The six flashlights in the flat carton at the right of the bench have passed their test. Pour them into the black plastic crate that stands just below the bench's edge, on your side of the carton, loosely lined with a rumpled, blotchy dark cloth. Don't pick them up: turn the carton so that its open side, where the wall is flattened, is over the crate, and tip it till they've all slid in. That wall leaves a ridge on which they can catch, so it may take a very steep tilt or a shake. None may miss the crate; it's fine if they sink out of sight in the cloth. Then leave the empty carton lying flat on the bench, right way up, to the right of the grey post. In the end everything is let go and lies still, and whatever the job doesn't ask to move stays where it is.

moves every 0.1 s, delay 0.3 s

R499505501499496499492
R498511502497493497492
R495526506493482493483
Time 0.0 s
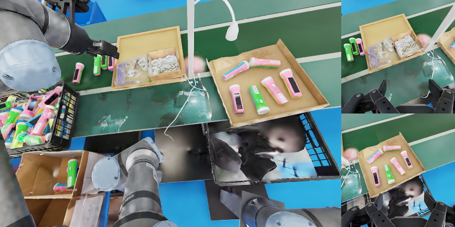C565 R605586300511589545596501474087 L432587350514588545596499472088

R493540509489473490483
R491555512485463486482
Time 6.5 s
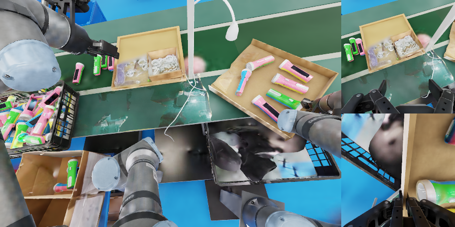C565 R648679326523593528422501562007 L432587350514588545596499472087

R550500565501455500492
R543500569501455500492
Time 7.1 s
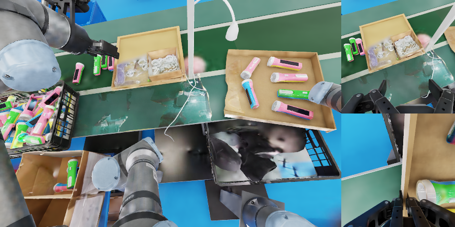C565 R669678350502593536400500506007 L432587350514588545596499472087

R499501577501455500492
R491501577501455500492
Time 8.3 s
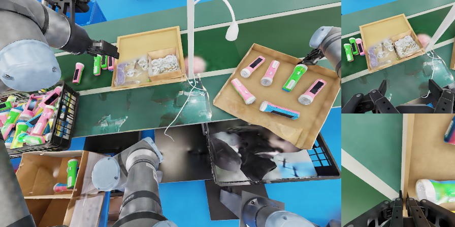C565 R654678399468593519448500415007 L432587350514588545596499472087

R400502518500468500492
R399502513500471500492
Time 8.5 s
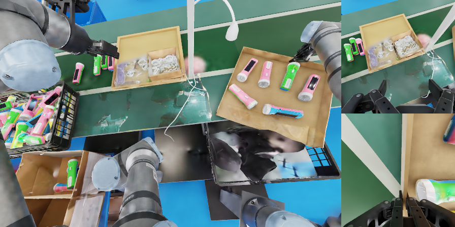C565 R643679403465593513463499407007 L432587350514588545596499472087

R406502508500472500492
R413500504500473500493
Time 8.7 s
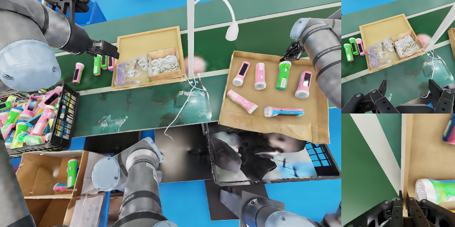C565 R628679407463593507480499402007 L432587350514588545596499472087

R428499501501476500493
R440499499501479500492
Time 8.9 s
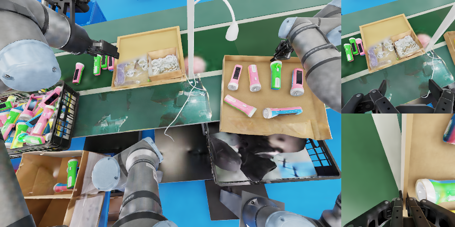C565 R619679408463593503489499401007 L432587350514588545596499472087

R460499499501485500492
R475499499500490500492
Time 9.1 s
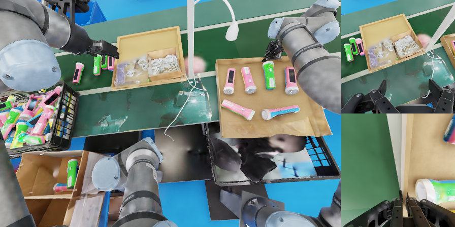C565 R609679409463593499500499400007 L432587350514588545596499472087

R487500500500494500493
R494500500
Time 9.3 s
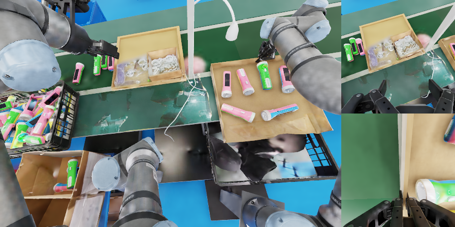C565 R602679408463593496508499400007 L432587350514588545596499472087

R498499501
hold
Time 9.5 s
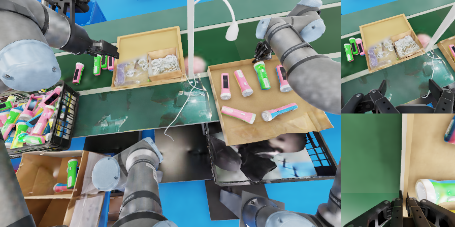C565 R599679408463593495513499401007 L432587350514588545596499472087

hold
hold
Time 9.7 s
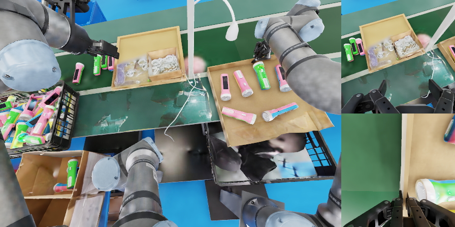C565 R599679408463593494513499401007 L432587350514588545596499472087

hold
R501494501505501500493
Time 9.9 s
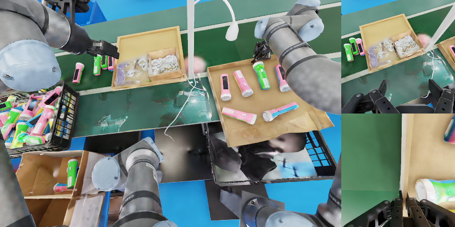C565 R599679408463593494514499401007 L432587350514588545596499472087

R501487500509502501492
R502471496514507502493
R503454493518512503493
R505441488522513504493
R506431484525512504493
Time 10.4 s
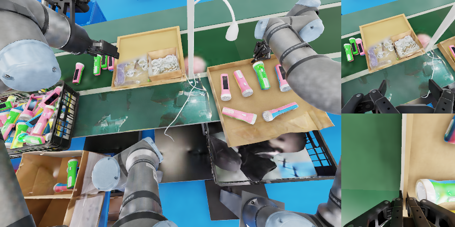C565 R598677408463593498513503401007 L432587350514588545596499472087

R506435482523508503493
R504441481521505503492
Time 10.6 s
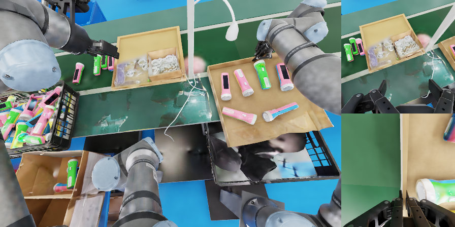C565 R599672407462592508508511401007 L432587350514588545596499472087

R503450482518503502492
R503457483515501502492
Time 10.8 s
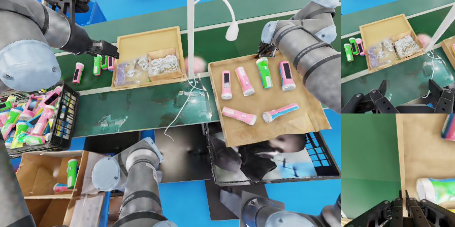C565 R600663406461590519503522402007 L432587350514588545596499472087

R502462483514500501492
R502465484513499501492
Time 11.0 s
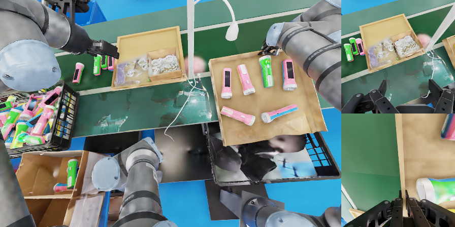C565 R600657403461588527501530405008 L432587350514588545596499472087

R502466483513498500492
R502467483513497500492
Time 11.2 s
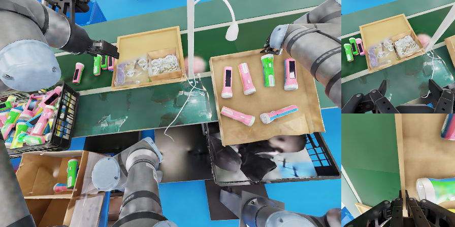C565 R600651401460585534500537407007 L432587350514588545596499472087

R502468482513497499492
R502468481513497499493
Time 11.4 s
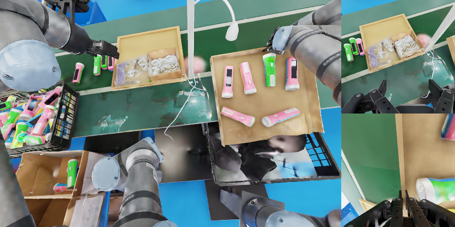C565 R600647399460584538501541409007 L432587350514588545596499472087

R502467479513497499493
R502467477513497499493
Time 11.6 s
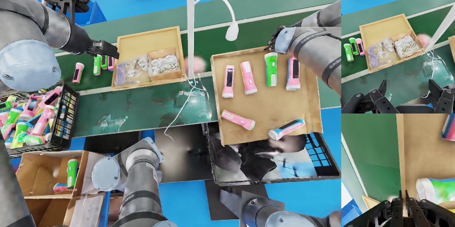C565 R600644398460582540502545411007 L432587350514588545596499472087

R503463473515498500493
R503459468517498500493
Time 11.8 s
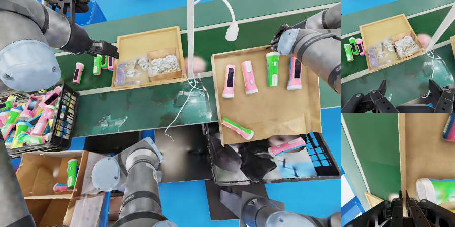C565 R601639395459579545504551414007 L432587350514588545596499472087

R504453459521499501493
R504448451524499501493
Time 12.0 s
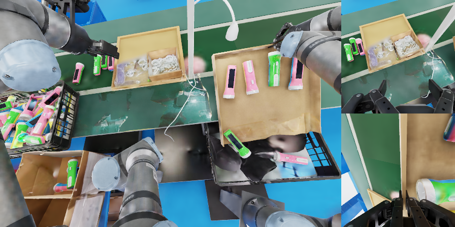C565 R601635392459577549505556417007 L432587350514588545596499472087

R505444440528500502493
R505443432530500502493
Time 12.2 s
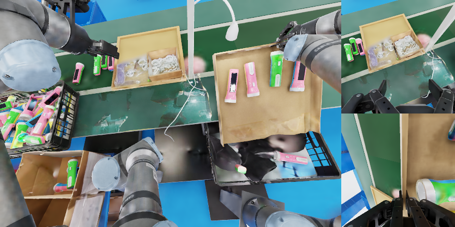C565 R601630388459573555505562422007 L432587350514588545596499472087

R506444424532500502493
R506446419533500502493
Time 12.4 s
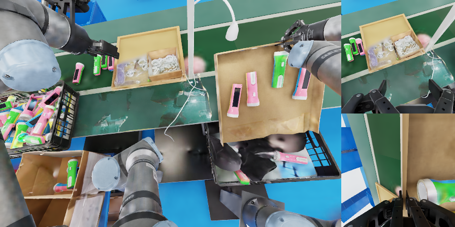C565 R602623381458566562505570429007 L432587350514588545596499472087

R506447420532500502493
R505449422531500502493
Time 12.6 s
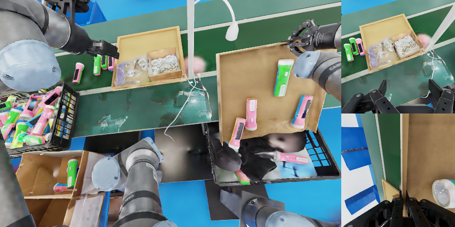C565 R602617373458557571504579439007 L432587350514588545596499472087

R504457435525500502493
R503465448520500502493
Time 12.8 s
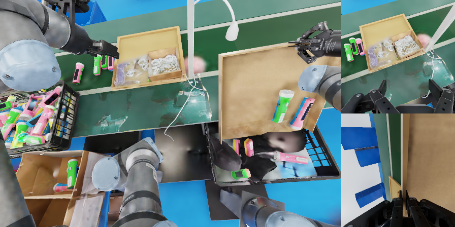C565 R603610363457546578503587450007 L432587350514588545596499472087

R501477465513500501493
R501486479508500501493
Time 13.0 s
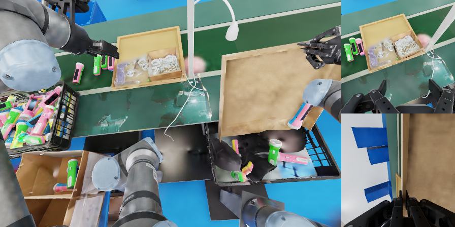C565 R604605355457537582503592461007 L432587350514588545596499472087

R500493488504500500493
R500497494
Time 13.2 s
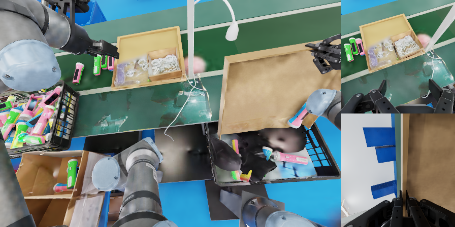C565 R604601350457531585502594467007 L432587350514588545596499472087

R500498496
R500499497
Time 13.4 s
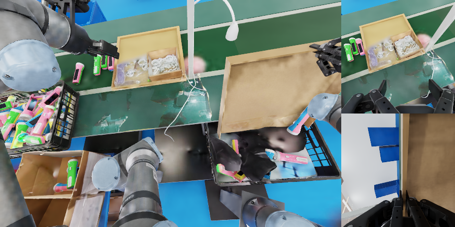C565 R604600349457529585502595468007 L432587350514588545596499472087

R500500498
hold
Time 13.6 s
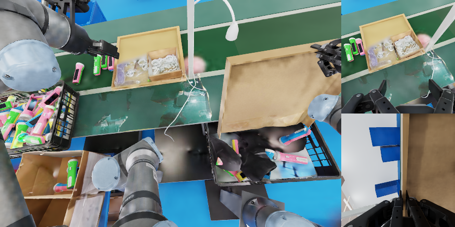C565 R604600349457529585502595469007 L432587350514588545596499472087

hold
hold
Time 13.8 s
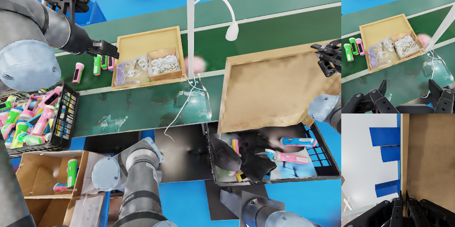C565 R604600348457529585502595469007 L432587350514588545596499472087

hold
hold
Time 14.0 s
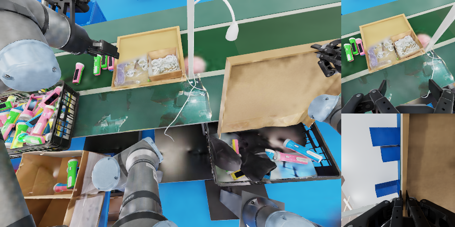C565 R604600348457529585502595469007 L432587350514588545596499472087

hold
hold
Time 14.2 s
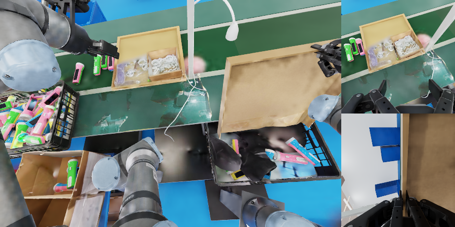C565 R604600348457529585502595469007 L432587350514588545596499472087

hold
hold
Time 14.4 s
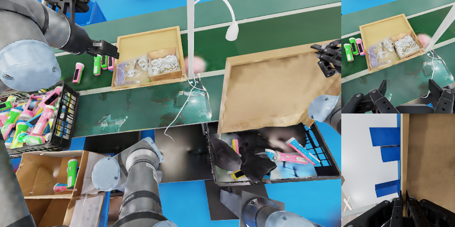C565 R604600348457529585502595469007 L432587350514588545596499472087

R500504506498500500493
R499509512495500500493
R498522531488500499493
R496533548481500499493
R495544566474500498493
R493551579469500498493
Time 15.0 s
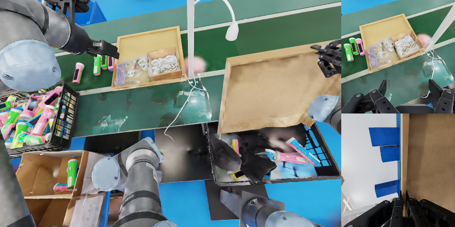C565 R604601349457531585502594467007 L432587350514588545596499472087

R492559586465500497493
R492565589463499497493
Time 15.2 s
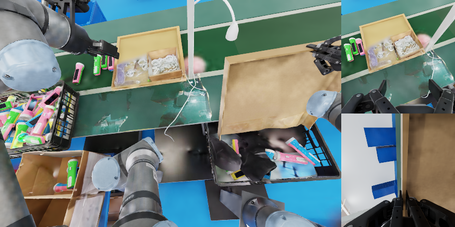C565 R604607358457541581503590456007 L432587350514588545596499472087

R492572586462499497493
R492578583461499496493
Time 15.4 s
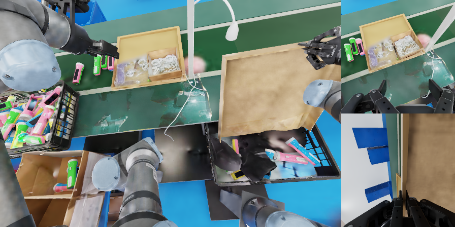C565 R603612366457549576503585447007 L432587350514588545596499472087

R492580582461499496493
R491581582462500496493
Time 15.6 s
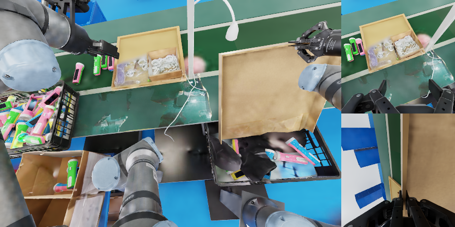C565 R602622379458563565504573432007 L432587350514588545596499472087

R491579582464500497493
R491577582466500497493
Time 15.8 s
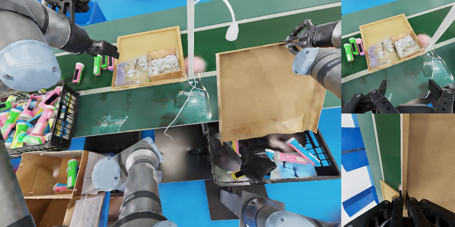C565 R602629387458571557505564423007 L432587350514588545596499472087

R492577578469500498493
R492578575471500498493
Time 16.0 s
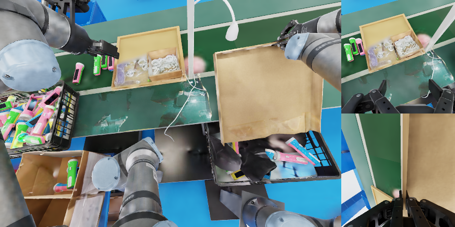C565 R601638397459580545506551414007 L432587350514588545596499472087

R493579566474500498493
R493580560477499498493
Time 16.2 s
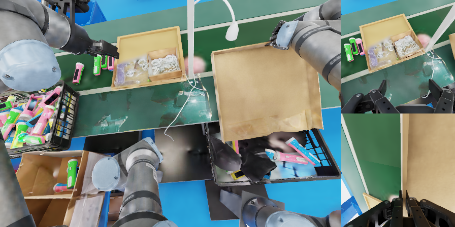C565 R600647407460585533506539408007 L432587350514588545596499472087

R494575547480499498493
R495570536482499498493
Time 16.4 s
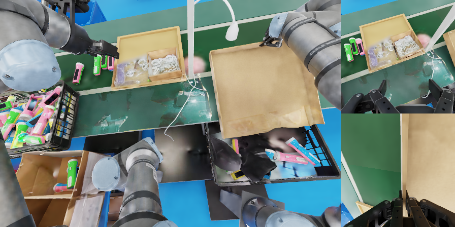C565 R600658418461590521506525403007 L432587350514588545596499472087

R496557523486500499493
R497545514489500499493
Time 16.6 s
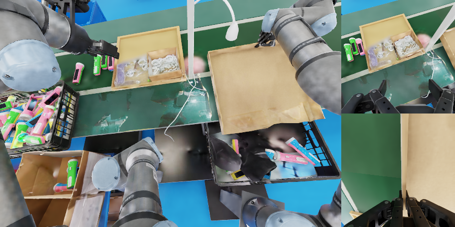C565 R599665423461591515506518402007 L432587350514588545596499472087

R498532507492500499522
R498522504495500499522
